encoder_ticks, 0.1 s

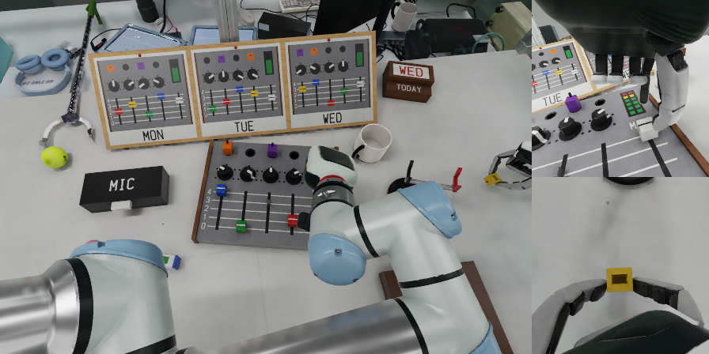R joints 65 -114 103 -173 -94 -85, 442 -683 58, -4 50 -87, 100 9 0, 24, tips 26 107 204, 29 145 205, 11 102 144, -14 105 142, -31 108 141. L joints -9 -178 -56 65 44 96, 445 -199 96, -1 0 -100, 98 -21 -1, 47, tips -31 92 214, -34 152 215, -14 98 148, 10 103 143, 26 109 141. Camera 157 -4 779, 46 -5 -89, -12 -99 0
2792,751,3222,74,980,1086,24,26,107,204,29,145,205,11,102,144,-14,105,142,-31,108,141,1948,26,1406,2789,2551,3145,47,-31,92,214,-34,152,215,-14,98,148,10,103,143,26,109,141

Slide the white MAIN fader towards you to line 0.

2792,751,3222,74,980,1086,12,26,107,204,29,146,205,11,102,144,-14,105,142,-31,108,141,1944,32,1401,2793,2546,3136,53,-31,93,213,-34,152,215,-15,98,148,10,103,143,26,109,141
